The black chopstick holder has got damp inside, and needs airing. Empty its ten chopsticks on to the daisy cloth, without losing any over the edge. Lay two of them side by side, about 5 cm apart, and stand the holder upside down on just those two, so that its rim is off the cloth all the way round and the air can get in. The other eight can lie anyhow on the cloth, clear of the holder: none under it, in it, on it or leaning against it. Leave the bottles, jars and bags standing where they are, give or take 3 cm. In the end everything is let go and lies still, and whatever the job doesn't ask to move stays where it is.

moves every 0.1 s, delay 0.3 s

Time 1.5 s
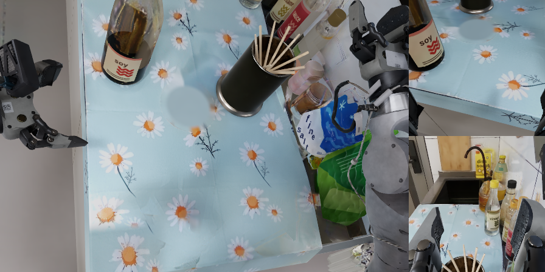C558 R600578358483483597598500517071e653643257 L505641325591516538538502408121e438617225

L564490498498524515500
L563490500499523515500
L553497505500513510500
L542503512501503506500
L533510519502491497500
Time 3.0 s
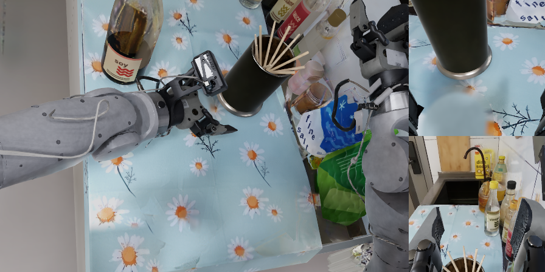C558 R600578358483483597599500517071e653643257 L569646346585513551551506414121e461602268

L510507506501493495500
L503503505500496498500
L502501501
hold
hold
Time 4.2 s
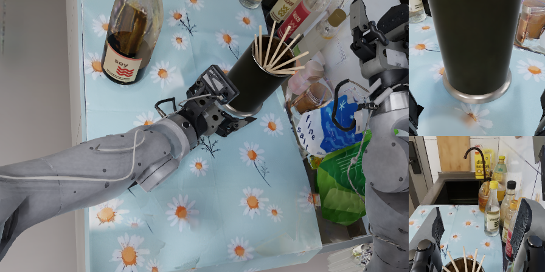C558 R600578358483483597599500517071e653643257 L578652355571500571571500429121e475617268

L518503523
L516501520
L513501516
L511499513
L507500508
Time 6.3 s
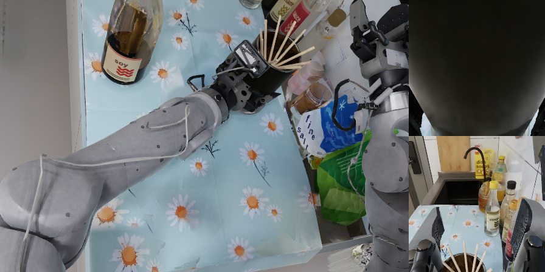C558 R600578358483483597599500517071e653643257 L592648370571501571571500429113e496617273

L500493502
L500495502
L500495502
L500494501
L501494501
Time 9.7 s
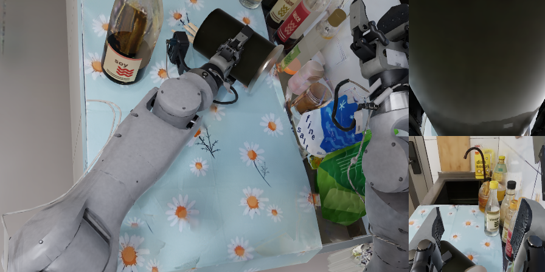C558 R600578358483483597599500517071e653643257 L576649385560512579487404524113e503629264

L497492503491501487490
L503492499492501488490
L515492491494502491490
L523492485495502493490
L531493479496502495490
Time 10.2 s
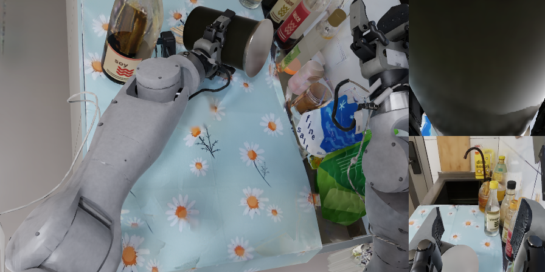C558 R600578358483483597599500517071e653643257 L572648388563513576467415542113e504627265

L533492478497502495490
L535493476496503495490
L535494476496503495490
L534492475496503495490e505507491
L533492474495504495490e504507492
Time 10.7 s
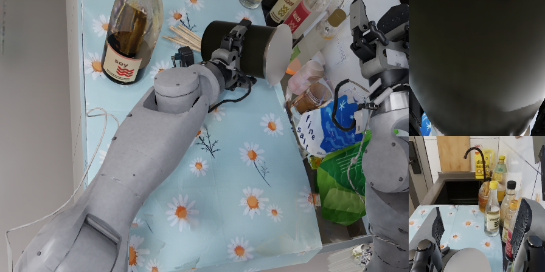C558 R600578358483483597599500517071e653643257 L583645380565515574460423550113e507631261

L528490474496504497490
L523489476496503496490
L517489481498503496490
L511492487499502498490
L506496493e494500501
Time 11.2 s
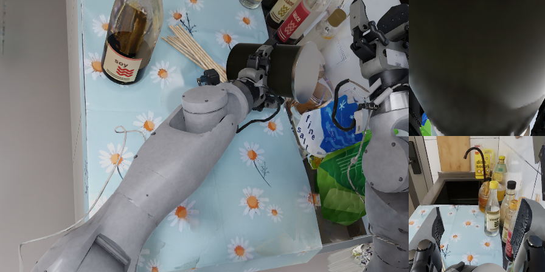C558 R600578358483483597599500517071e653643257 L597641367569518570458431559113e510635256

L505497495e494499503
L503498497
L502498498
L502497498
L502497498
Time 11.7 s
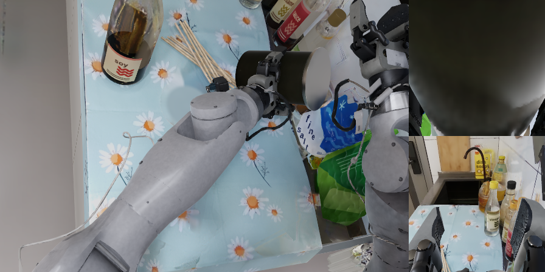C558 R600578358483483597599500517071e653643257 L600640364570518569457433561113e510636255

L502498499
hold
hold
hold
L497500497503501502490
L493499494506501505490
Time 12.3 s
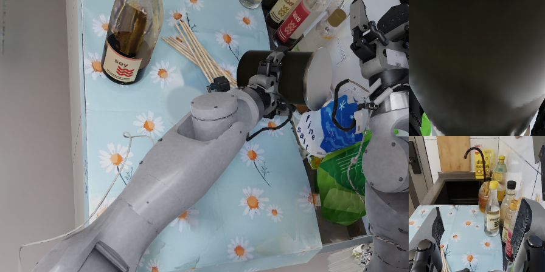C558 R600578358483483597599500517071e653643257 L600639364571517569458433561113e509637255

L483498487514502511490
L477497480520503515490
L470498474525505520490
L467498470529505523490
L465497470530505523490
L466499469529505523490
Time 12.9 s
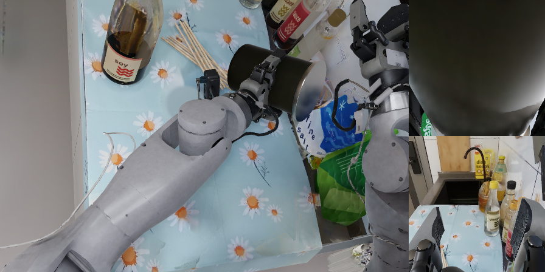C558 R600578358483483597599500517071e653643257 L592637358571512569473414543113e498639253

L465501470529505523490
L464502470530505523490
L463506470530505524490
L463509469530505524490e460487475
L463510470529504523490e464487472
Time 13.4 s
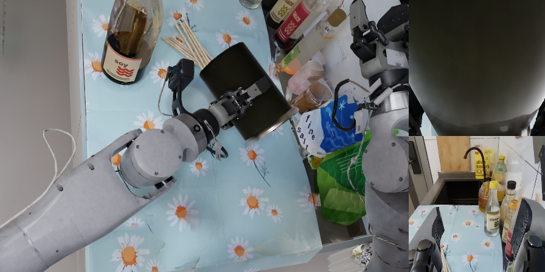C558 R600578358483483597599500517071e653643257 L573635342575501566515403483113e468636245

L461511471528503522490
L461510470529504523490
L462510470530504523490
L463512472528504521490
L465514473525503519490e481486472
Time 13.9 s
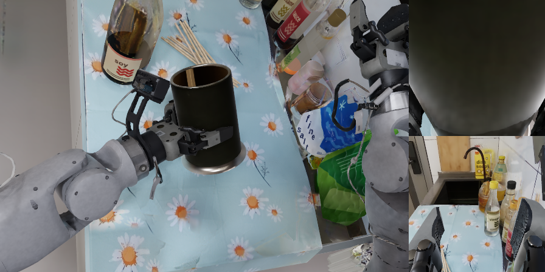C558 R600578358483483597599500517071e653643257 L554639326582497557545440433113e449628234

L469516477521502516490e487490475
L474517481517502513490
L481517487512501509490
L485518491507500505490
L492515495503500502490
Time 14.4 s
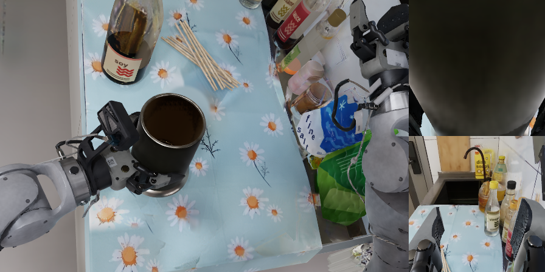C558 R600578358483483597599500517071e653643257 L540646314586499551550487415113e439621224

L495513499
L499507500
L500504500
L500501501501500500514
L499500501501500500508
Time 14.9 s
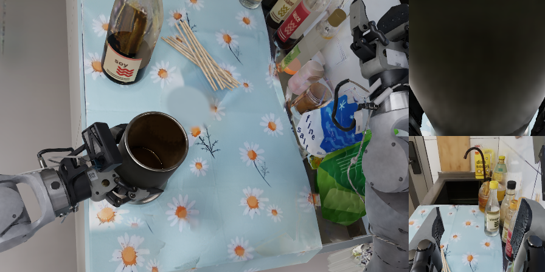C558 R600578358483483597599500517071e653643257 L535653311587501550550499413113e438620221

L499500500501500500507
L499501501
L499504501
L500506501
L500511501
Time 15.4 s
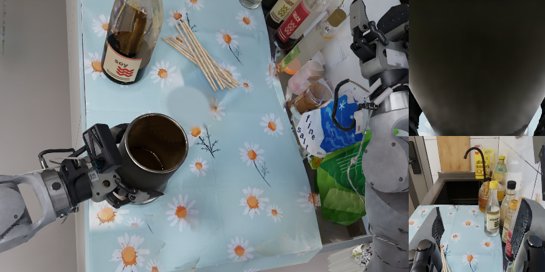C558 R600578358483483597599500517071e653643257 L535653311587500549549499413119e439621221

L501515500500499499500
L501518500e509513499
L502519500
L500513501500500499500
L500509500
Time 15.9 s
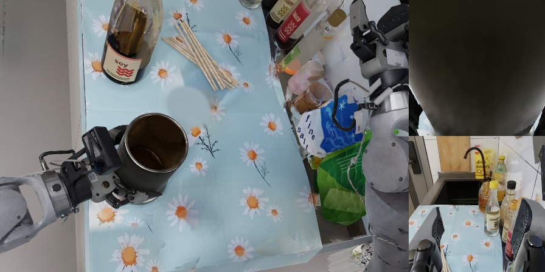C558 R600578358483483597599500517071e653643257 L535657312587499550550500413119e440623222

L500506499
L500503499
hold
hold
hold
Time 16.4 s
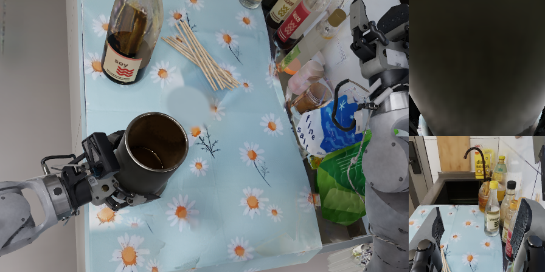C558 R600578358483483597599500517071e652643257 L536662312587498550550499413119e442626222

hold
R498507501
R496513502499502500500
R490530507497504500490
R485541509496505500490
R480556512494506499484
R477561513493507499489
R474564514491507499484
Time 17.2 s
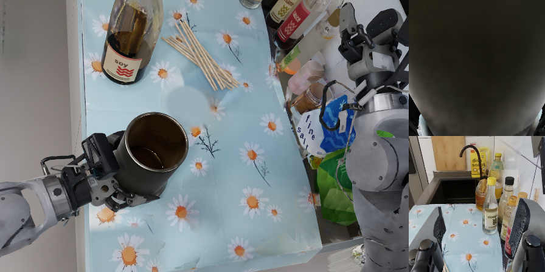C558 R598587360489485598599501511062e649645256 L536662312587498550550499413119e443626222

R474562514490506500489
R472557516485503500485e462511502
R471554518481502499490e459507509
R469548519476501500485
R467546521473499500489
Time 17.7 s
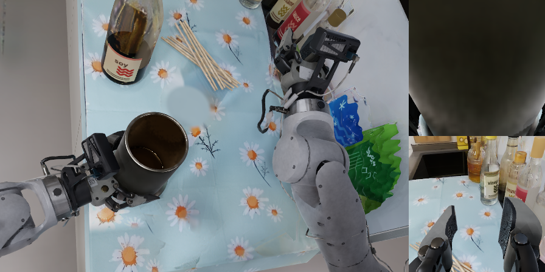C558 R588615367500499600600500500042e638650256 L536662312587498550550499413119e443626222

R468539522474498499486
R470540521474497498491
R477533517477493496490e474482529
R484528515479490495494e482481526
R496521512482487493500
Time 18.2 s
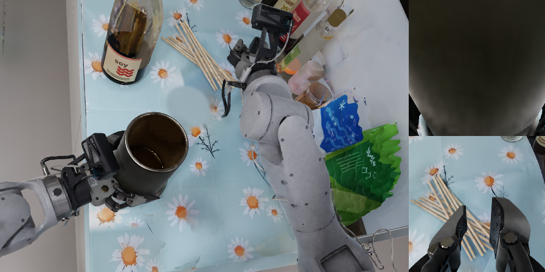C558 R573644379500548587600499501019e621647269 L536662312587498550550499413119e443626222

R503516509485484492500
R510513508486483491500
R512514507486482490500
R511513508487481490500
R511513508487481491500
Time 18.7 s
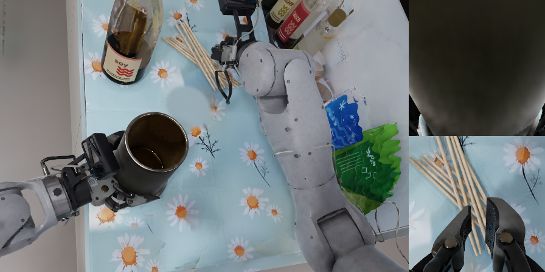C558 R568655382488573567596492527013e617638280 L536662312587498550550499413119e443626222

R509512507488484492500e503470523
R508510506489486492500e500469521
R509506505493490493500
R506503504496495496500
R500501501498497499500
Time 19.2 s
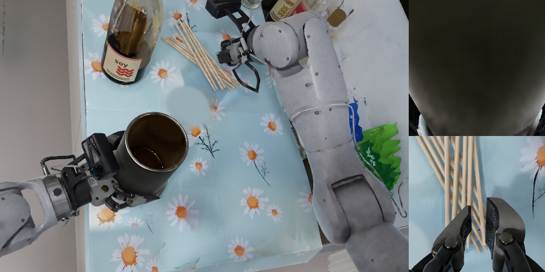C558 R572663384481589541580490560013e619627290 L536662312587498550550499413119e443626222

hold
hold
hold
hold
R495502504501500501500
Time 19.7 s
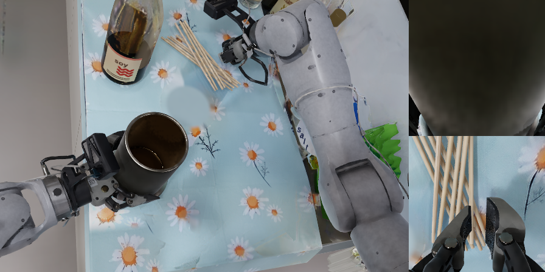C558 R574665385482592534574490566013e617621294 L536662312587498550550499413119e443626222

R491505509503500502500
R486510513504500503500
R483513515504500504500
R488512510503499503500
R494509504
R499507502
R500507500
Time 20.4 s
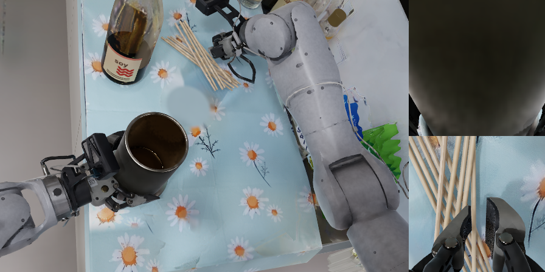C558 R568669391477589540575490566013e614620294 L536662312587498550550499413119e443626222

R501505501
R502505501
R503505502
R503505503
R503505502
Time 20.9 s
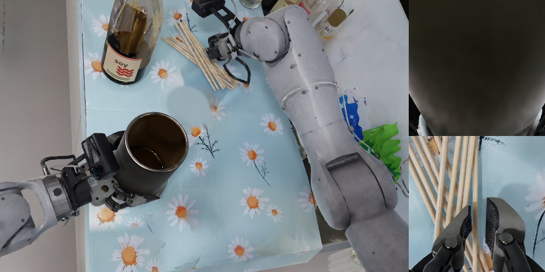C558 R567671392476588540574490566013e613619295 L536662312587498550550499413119e443626222

R502505501
R501504500500500499487
R501503498499500499487
R501503498499500499495
R501503498
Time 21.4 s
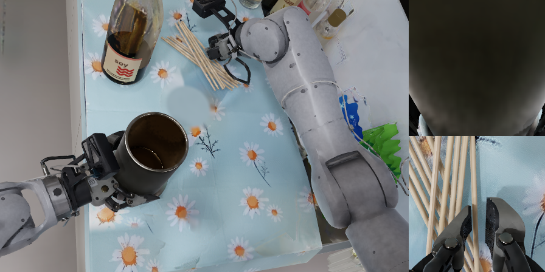C558 R568673393476588541574490566009e613619295 L536662312587498550550499413119e443626222

R502502500
R504501501
R507496504
R509491507
R508482507
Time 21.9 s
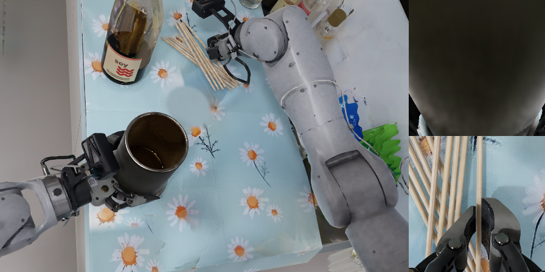C558 R568673393477589540574489566004e612618295 L536662312587498550550499413119e443626222

R505475506
R502478505
R501484504
R501492502
R500495501
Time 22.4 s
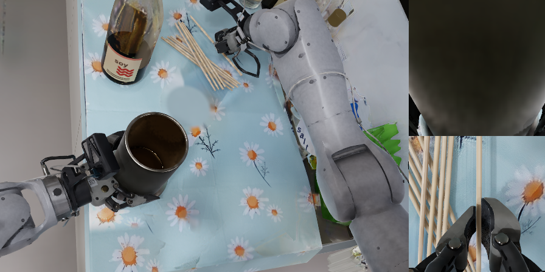C558 R571666395478589539574489566004e613615297 L536662312587498550550499413119e443626222

R500497501
R500498501
hold
hold
R499499496501501501497
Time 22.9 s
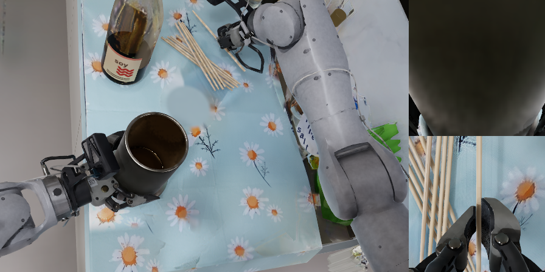C558 R571664395478589540574489566004e613615297 L536662312587498550550499413119e443626222

R497500491502502501497
R493504478503503500497
R490505468504504500497
R486507459506504500497
R486508454507504499497
R484510452506504499497e520529475
R485509455506504500497e518522479
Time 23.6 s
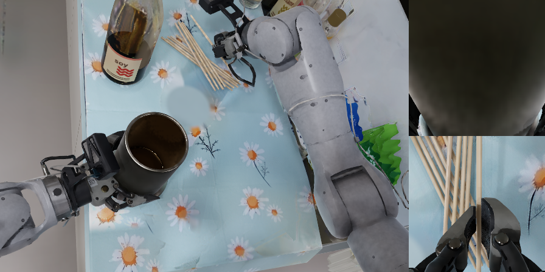C558 R567663387479586546579486560004e618626291 L536662312587498550550499413119e443626222

R490511466505502499497
R492514473503501499497
R495515484
R496515490
R498511495e506499500
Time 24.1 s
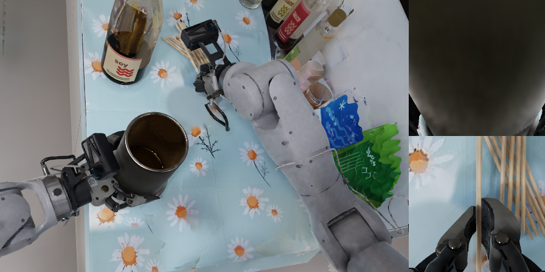C558 R560667368484581557583480552004e625638280 L536662312587498550550499413119e443626222

R499508497e507497502
R501503500500500499514
R501502500500500500509
R501501500500500500506
hold
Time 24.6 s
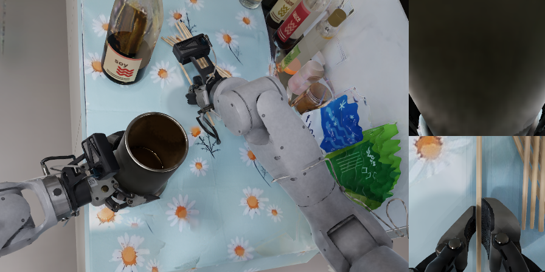C558 R559672364484581557583479552005e626640278 L536662312587498550550499413119e443626222

hold
hold
Re491508492
Re480516483
R497502497e474518479
